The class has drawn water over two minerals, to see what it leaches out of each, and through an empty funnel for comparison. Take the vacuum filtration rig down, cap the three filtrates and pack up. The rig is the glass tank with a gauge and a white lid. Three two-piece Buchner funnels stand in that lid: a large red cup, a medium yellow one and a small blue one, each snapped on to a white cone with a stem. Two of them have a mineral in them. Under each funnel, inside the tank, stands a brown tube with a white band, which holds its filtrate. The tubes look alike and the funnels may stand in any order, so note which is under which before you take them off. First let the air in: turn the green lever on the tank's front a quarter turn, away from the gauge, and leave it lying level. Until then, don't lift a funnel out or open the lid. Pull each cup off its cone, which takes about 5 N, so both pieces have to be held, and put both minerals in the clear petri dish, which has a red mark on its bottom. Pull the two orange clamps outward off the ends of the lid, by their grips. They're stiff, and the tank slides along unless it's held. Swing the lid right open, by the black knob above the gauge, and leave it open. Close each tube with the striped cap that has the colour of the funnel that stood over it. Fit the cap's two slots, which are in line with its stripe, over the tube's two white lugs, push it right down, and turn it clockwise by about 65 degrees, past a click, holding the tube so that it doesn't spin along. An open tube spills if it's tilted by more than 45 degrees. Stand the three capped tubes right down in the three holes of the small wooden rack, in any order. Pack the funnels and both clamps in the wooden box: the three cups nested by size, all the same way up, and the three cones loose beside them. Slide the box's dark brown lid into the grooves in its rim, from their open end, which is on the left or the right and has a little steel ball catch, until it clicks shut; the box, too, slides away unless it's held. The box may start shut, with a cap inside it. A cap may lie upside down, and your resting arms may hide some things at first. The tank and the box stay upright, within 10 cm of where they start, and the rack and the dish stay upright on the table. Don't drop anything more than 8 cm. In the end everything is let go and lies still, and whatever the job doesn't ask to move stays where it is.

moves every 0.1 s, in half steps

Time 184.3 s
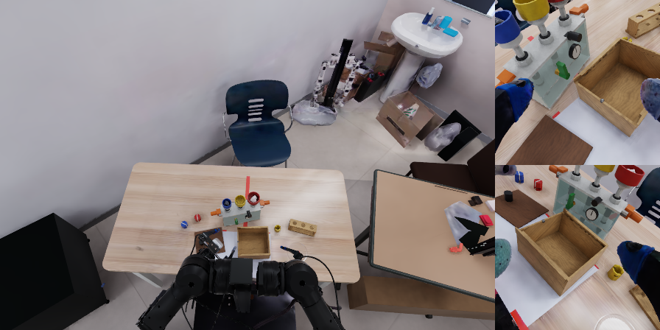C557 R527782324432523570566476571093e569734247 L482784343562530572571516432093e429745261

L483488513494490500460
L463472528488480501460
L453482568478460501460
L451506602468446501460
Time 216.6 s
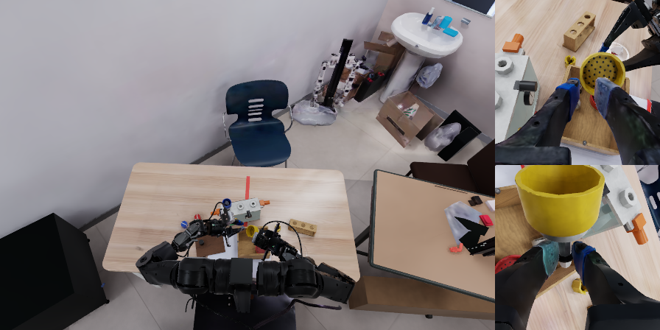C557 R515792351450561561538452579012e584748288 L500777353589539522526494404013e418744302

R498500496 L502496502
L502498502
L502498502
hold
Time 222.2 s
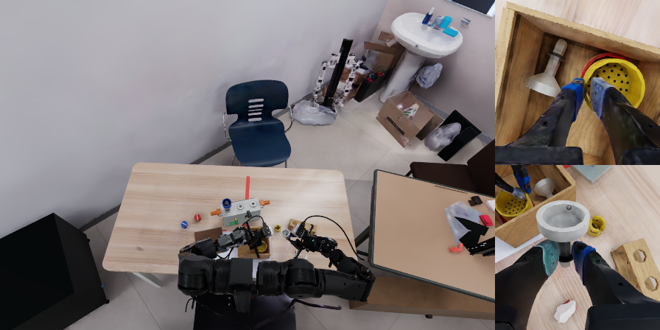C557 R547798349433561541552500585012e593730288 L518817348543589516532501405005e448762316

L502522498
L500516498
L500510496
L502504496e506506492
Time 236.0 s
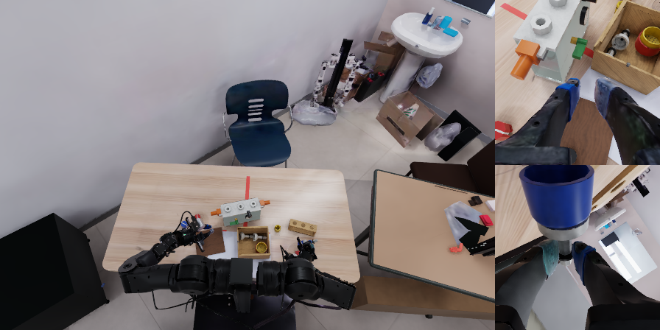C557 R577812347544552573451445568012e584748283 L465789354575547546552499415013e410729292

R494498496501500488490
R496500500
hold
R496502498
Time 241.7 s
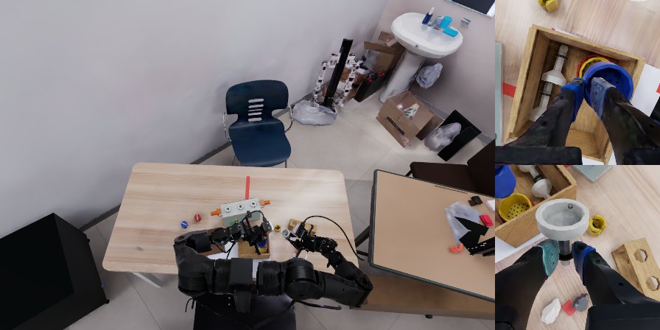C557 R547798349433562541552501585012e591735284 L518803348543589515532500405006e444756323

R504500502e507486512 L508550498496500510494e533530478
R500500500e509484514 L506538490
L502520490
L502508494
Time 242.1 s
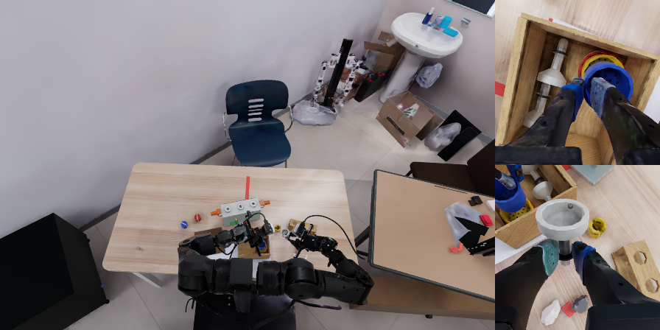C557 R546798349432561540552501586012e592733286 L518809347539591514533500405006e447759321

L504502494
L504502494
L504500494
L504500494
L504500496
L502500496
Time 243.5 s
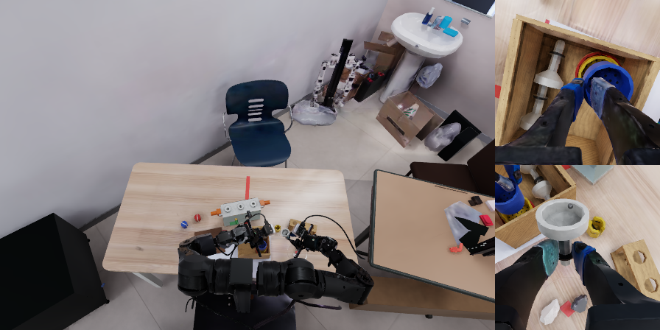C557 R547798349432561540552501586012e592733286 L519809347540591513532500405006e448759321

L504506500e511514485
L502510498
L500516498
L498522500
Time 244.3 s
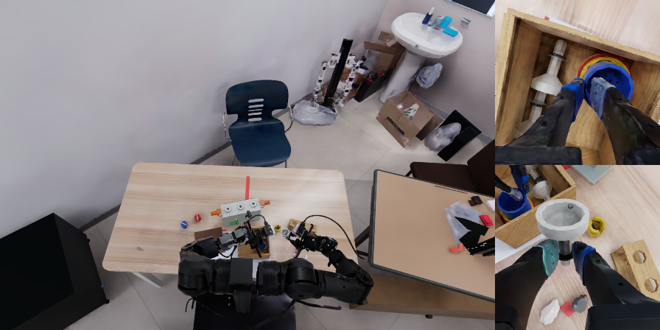C557 R547798349432561540552501586012e592733286 L519815348539591514533500406006e449761318

L502510498e509510488
L502504496
hold
hold
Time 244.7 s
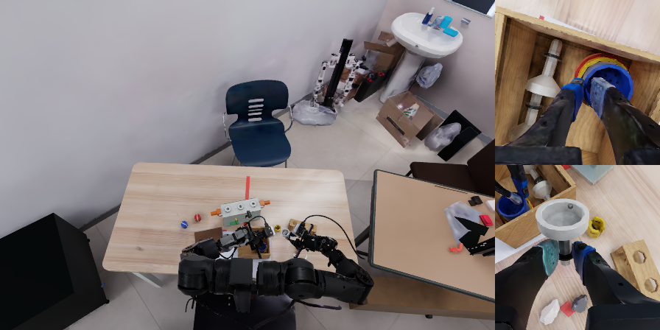C557 R547798349432561540552501586012e592733286 L519816347539591513532500405006e450763316

hold
L500502500500500502514
L500500500500500502507
L500500500500500500505
hold
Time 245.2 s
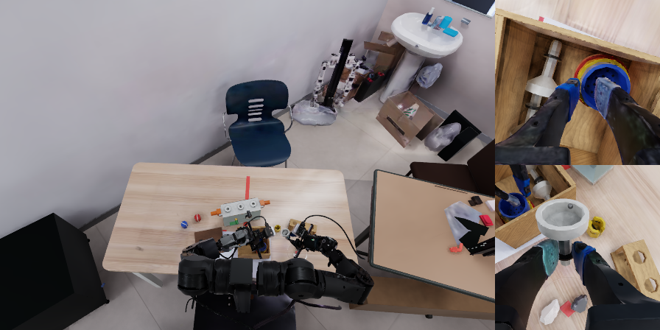C557 R547798349432561540552501586012e592733286 L519816347539591513532500405013e451763316

hold
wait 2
R496500498500500498490 L498490500
R494500496500498496490 L498478500
R460500490489486482490 L484458503504498496500
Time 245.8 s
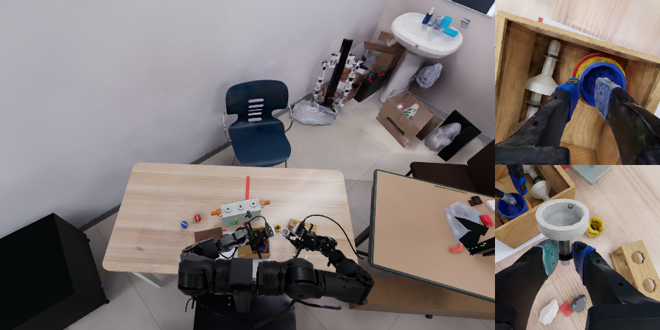C557 R546799349435565539551500586012e592734287 L519814346540591513531500405013e448762316

R429502483479476469490 L470444505506496492500
R408488492476466463490 L431444515511492481500
R410488496472460459490e464562580 L401452516515488469500
R404494500472460455490e441568609 L375462516515486467500
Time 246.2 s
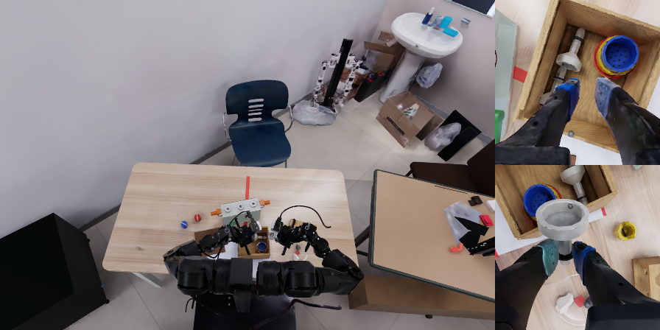C557 R532800346453588510533507594012e586743297 L506803350553581523538502407013e433756310

R396502497474460455490 L374462510515486467500
R383514485478466465490 L374462512515486469500
R385524477483474471490 L372464510515488471500
R405522474489482480490e415516570 L372464510515486469500e445410444
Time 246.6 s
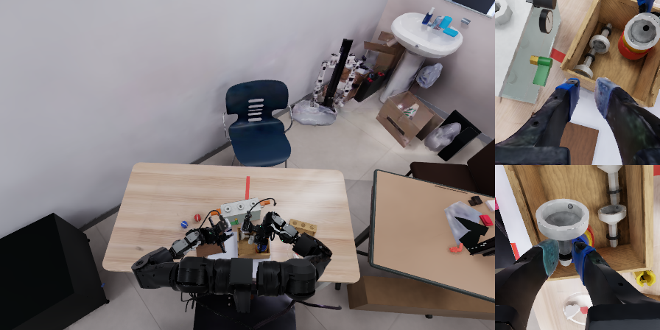C557 R510803342475596488515516597012e568754316 L483794353570561537546502411013e415740297

R425518477493488486490e438500553 L370468512513486471500e462420458
R468510493498494492490 L398480507509488478500
R486504497 L422488505505490486500
L462496500502496492500
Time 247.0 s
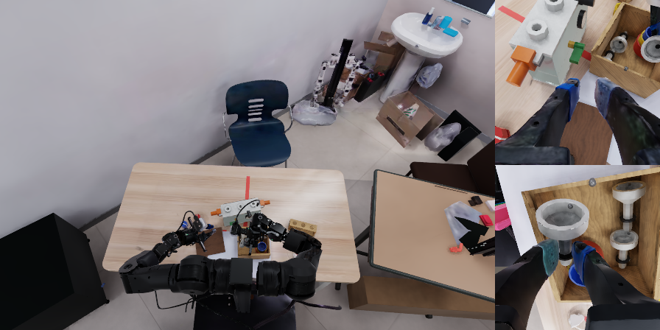C557 R503805340479597485513518598012e561754322 L467789355575548545552500414013e410730292

Re502492508 L482500501
Re502492508
hold
hold
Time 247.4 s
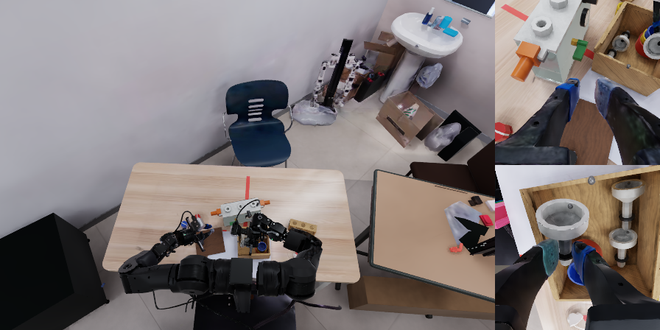C557 R503805340480597485512517598012e561753322 L465789355575547546553500415013e410730292

hold
R498500500
R496502498
R496512496
R496522496
R498540494
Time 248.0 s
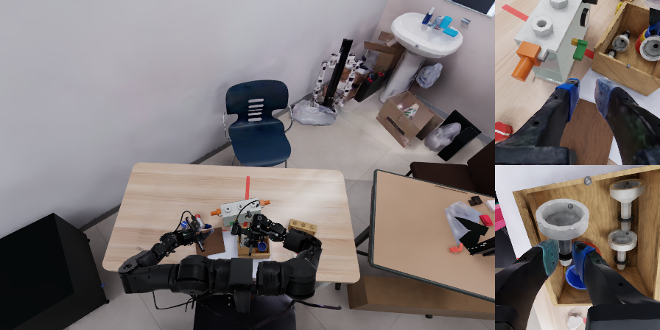C557 R503808341480597486514517598012e561753322 L465789355575547546552500415013e410729292

R498554492
R500562492
R500562494
R498552494
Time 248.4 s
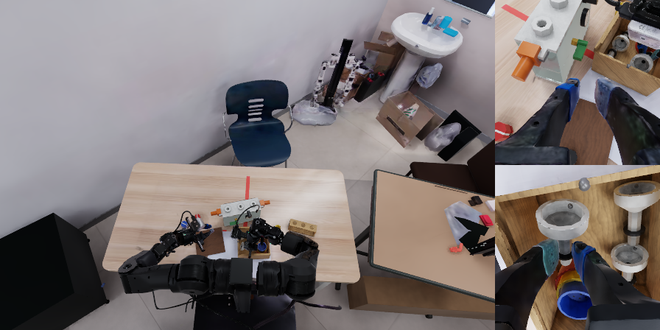C557 R503819341480597486514517598012e558756320 L465789355575547546552500415013e410729292

R500544494
R498528496e483516485
R498516496e487516485
R494506496
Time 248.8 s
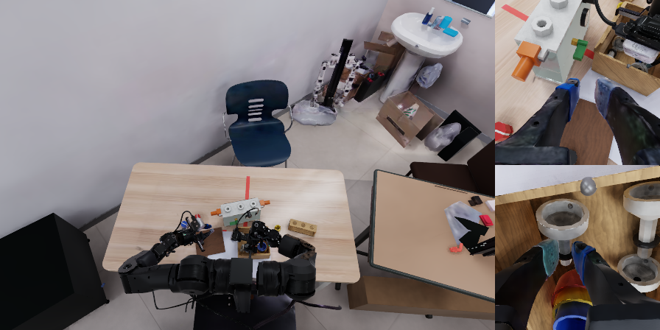C557 R503824340480597485513517598012e556758318 L465789355575547546552500415013e410729292

hold
hold
hold
hold
hold
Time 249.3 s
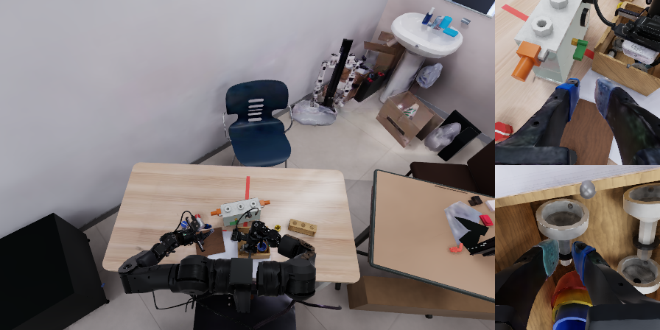C557 R503824340480597485513517598012e556758318 L465789355575547546552500415013e410729292

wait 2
R500500500500500500514 L511502520492490508500
R500500500500500500511 L524502539485480515500
R502482502500500500509 L549494572477466523532
R502466502 L562492595471456529532
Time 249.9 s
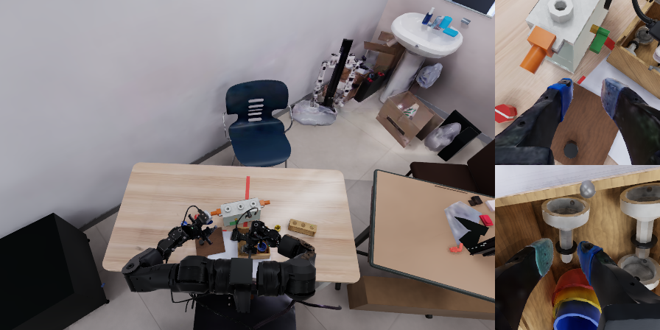C557 R503823339480597484512518598022e556758318 L467793363556567550568497427033e413736296

R498438504 L573484603471456527521
R502420508 L575480605473456527500
R516424539522494505500 L559480571485474515500
R531438567538488506500 L536480540496490506500
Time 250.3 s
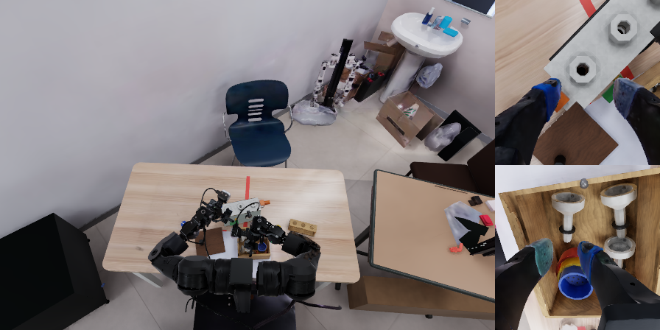C557 R504810343479597491509511599022e562755319 L478791379532581549584499446045e426750312

R554454594552482506500 L507494516
R559460609562478509500e570456495 L506498504
R569466613566478509514e571452487 L504496502
R571468611564476507514 L504496502
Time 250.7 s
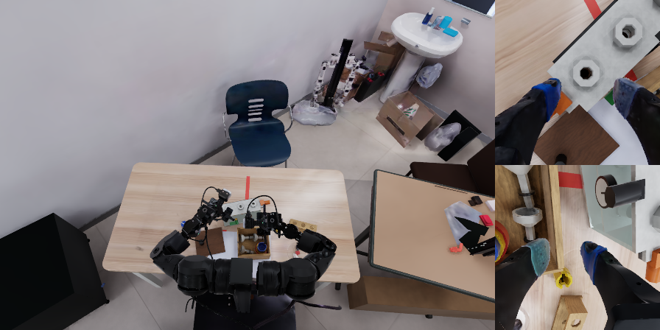C557 R514802363472592526498472596028e573748318 L478791379530582549585500447045e427750313

R569472605562476507508 L504496502
R571472607562478507500 L504496502
R562480583548484504500 L504498502
R547486562536488500500
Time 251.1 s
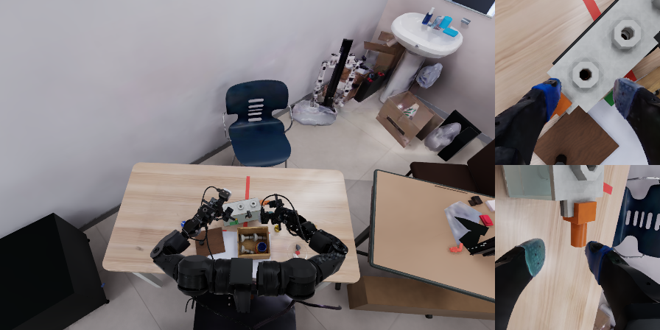C557 R527796384460572557485433573036e580743314 L478791380530582549585500447045e427750313

R523494531518494501500
R510498510
hold
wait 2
R498506508 L502510502
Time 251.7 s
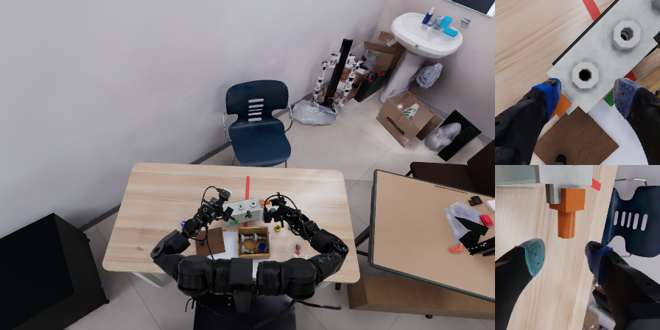C557 R529796387459569560484430570036e581742314 L478791380530582549585500447045e427750314

R493512514 L504520504
R483524525 L508534506
R475530529 L508544508
R481528527e465528514 L506536504
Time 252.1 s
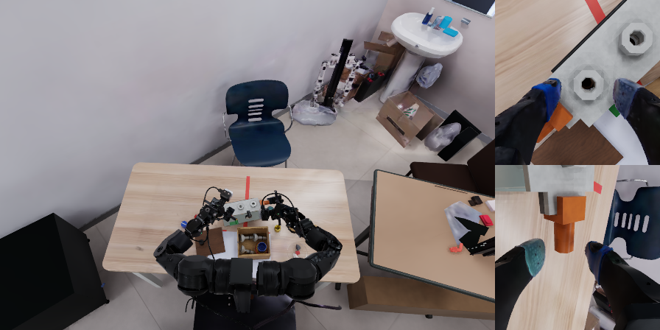C557 R526801391459568560484429569036e576745318 L479796382530582549585501448045e429752314

R489522521e470526507 L504526500
R494512510 L504512498500502498460
R498508502 L502506498500502498460
L502504496498500498467
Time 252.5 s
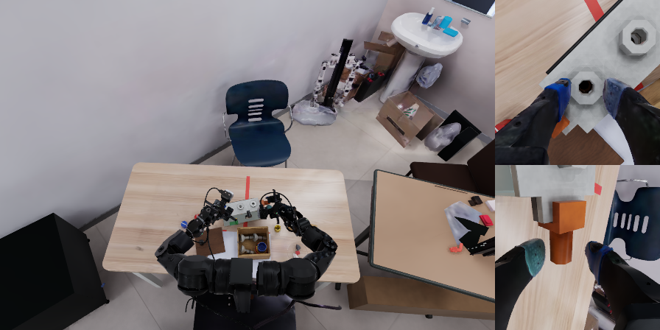C557 R525802393459568561484429569036e573747319 L480798382530582549585500447028e430753314

L498504498498500500472
L500504498500500500472
L498504498500500500472
R498500498500498500465 L498504498
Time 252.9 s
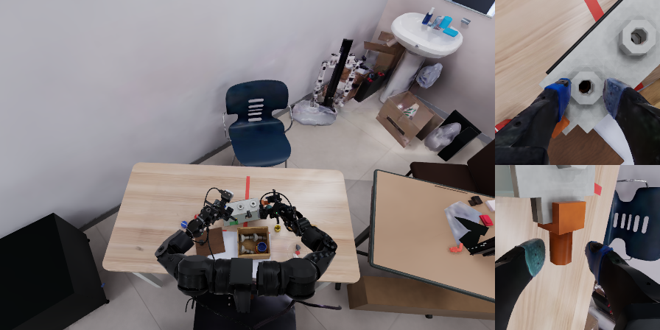C557 R525803393459568561484429569029e573747319 L480798382530582549585500447028e430753314

R500500498500498500465 L498504498
R500500500500500500478 L498504498
R500500500500500500484 L498504498
R500502500500500500484 L498504498
R500500500500500500484 L498504498
L500504498
L500504498
R502500500 L500504498
L500504498
R524500505 L500504498
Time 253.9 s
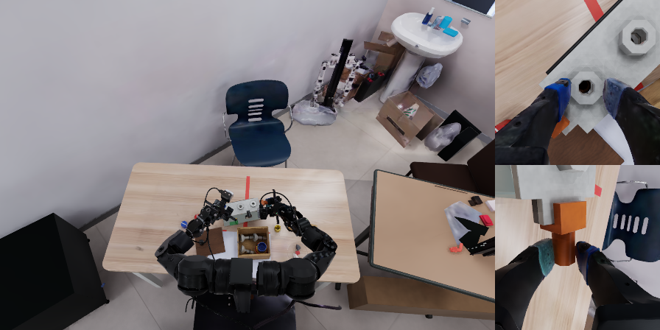C557 R525803393458568560484429569017e573747319 L480798382531582549585500447028e430753314

R544500510 L500504498
R571502517 L500504498
R591502524502504494490 L498502496
R577500519502504496490 L498502498
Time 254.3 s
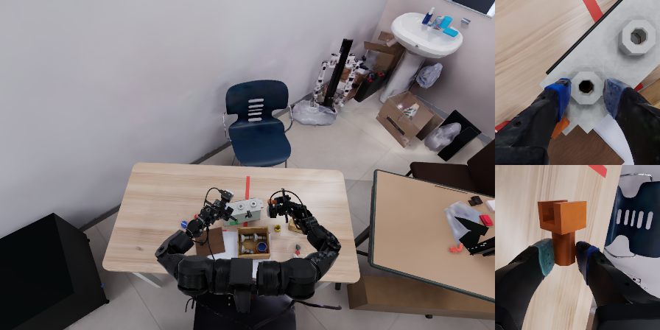C557 R537804395458569560484430570017e576745318 L480798382531581549584500447028e430753314

R549494516 L500502498
R522496509
R512496505
R502496502
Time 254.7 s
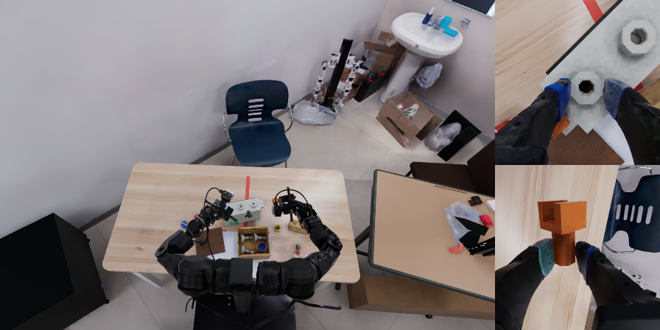C557 R541803397459568560485430570017e576744318 L480798382531581549584500447028e430753314

R502496502
hold
hold
hold
hold
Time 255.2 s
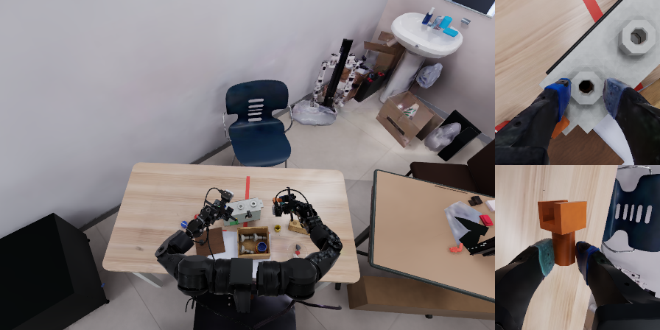C557 R542803397459568560485429569017e576744318 L480798382531581549585500447028e430753314

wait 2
R493504478490504500490 L500502498500500500514
R486506455480508499490 L500502498500500500512
R462510420464512502490 L498494496498500500511
R445506400456516504490 L496482500
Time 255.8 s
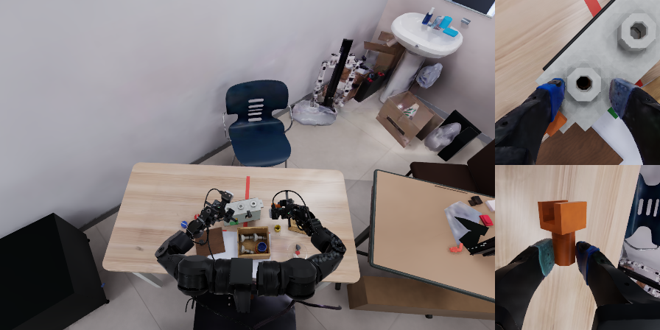C557 R538804386464578551490443581017e579744315 L480799381530582548585500447039e430753314

R425502395454514504490 L490466498506504502500
R419502398456514504490 L486452499512510503500
R416502404458514504490 L476454495529526511500
R410502404458514506490e477516513 L466462492541540516500
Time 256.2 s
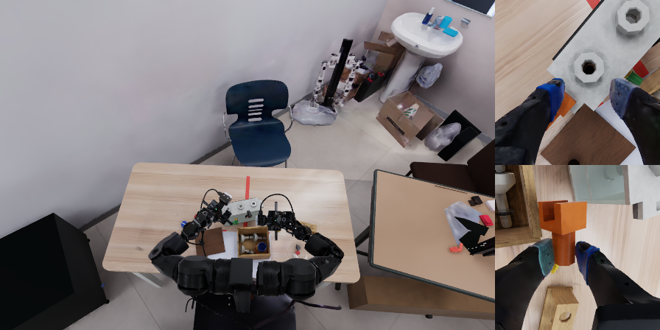C557 R524805367467590528503471596017e577748313 L476794379531579553578511438039e425749311

R414502404458514504490e473514519 L457480486545548522500
R418504402458510500490 L459492484545548524500
R432502419466508502490 L459506482543548524500
R449502436474506503490 L459514480541550522500
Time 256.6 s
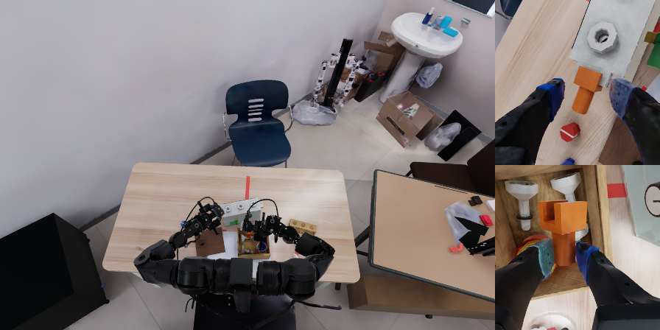C557 R510805351467594508511496599017e571751316 L467794376539566565549544425039e416741302

R476504465486504501490 L455518482541548524500
R489502484 L453518482541546524500
R496502492 L463508486533536519500
R496502494 L472504491523526513500
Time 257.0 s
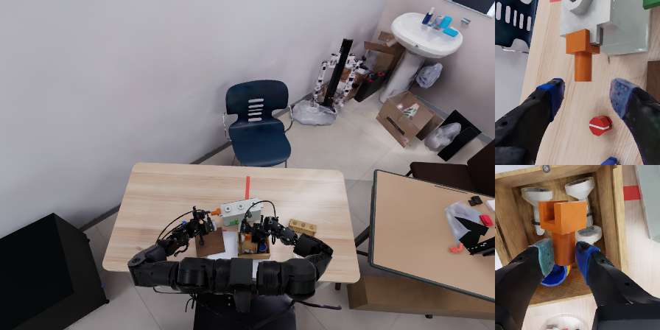C557 R508806348467594505513499599017e570752316 L460798373548557567521566428039e413737299

R498502494 L490494500512514505500
R498502494 L496492504506504500500
R498502496 L504486506
L504488506
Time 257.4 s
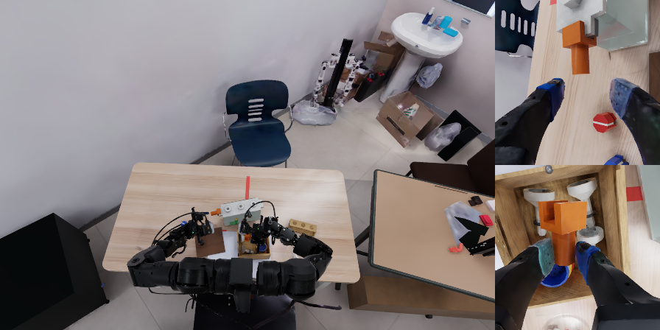C557 R508806348467594505513500599017e570753315 L458798372550555567516570430039e413736298

L504488506
L504488508
L502488506
L502492504
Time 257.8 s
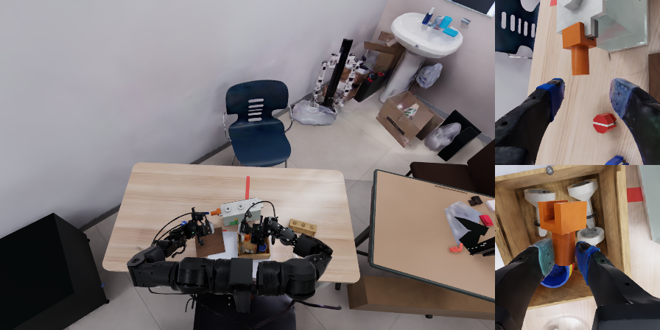C557 R508806348467594504513500599017e570753316 L458798372550555567516570430039e413736298

L500496502
L502496502
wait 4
R500500498
R500502496
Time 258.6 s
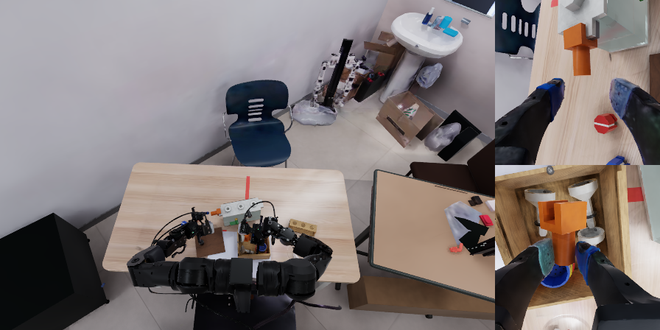C557 R508806347467594504513500599017e570753315 L458798372551555567516570431039e413736298

R502512494
R500518492
R500534492
R500546498
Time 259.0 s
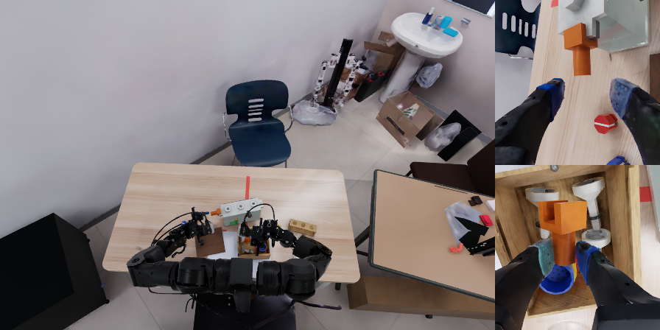C557 R508811346467594504513500599017e569754314 L458798372551555567516570431039e413736298

R502554498
R500554498
R502546498
R502538498
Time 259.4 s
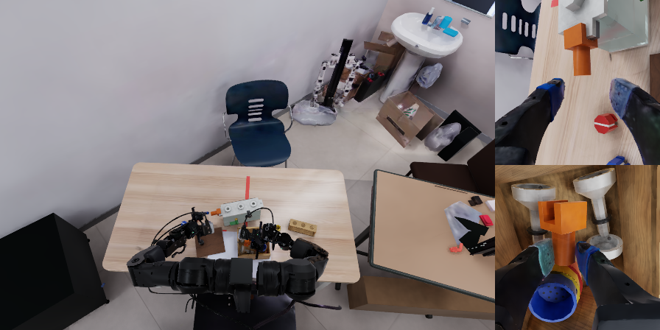C557 R508819346467594504513500599017e567756313 L458798372551555567516570431039e413736298

R502522500
R500514498
R498506500
hold
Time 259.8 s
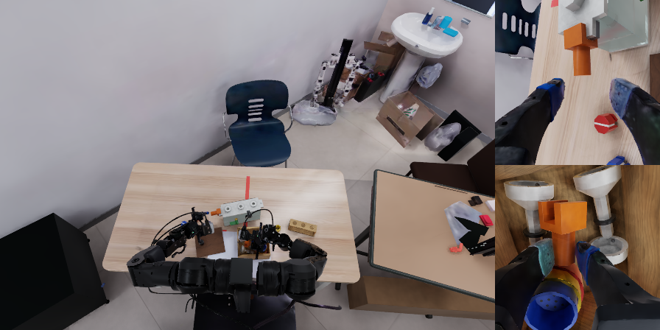C557 R508823346468595504514500599017e566757313 L458798372551555567516570431039e413736298

hold
hold
R500500500500498500514
R500500500500498500511
R500500502500500500509
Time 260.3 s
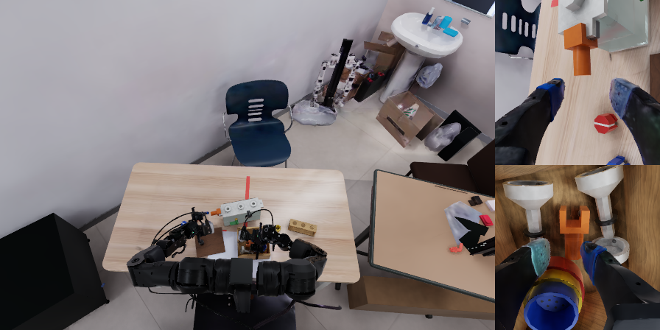C557 R508823346468595504513500599027e566757313 L458798372551555567516570431039e413736298

hold
hold
hold
R500482504
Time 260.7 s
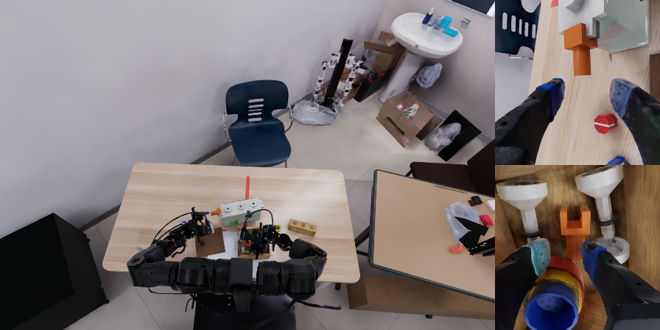C557 R508823346468595504513501599027e566757313 L458798372551555567516570431039e413736298

R502464506
R500434510502502502500
R505418516
R502416550509514516500
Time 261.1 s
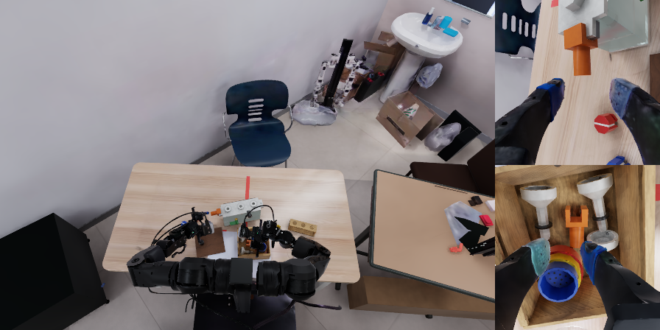C557 R507811346465594503513502599027e569754314 L458798372551555567516570431039e413736298

R506424586513528527500
R519432613518540533519
R518434623518544539519
R520442627516540537511
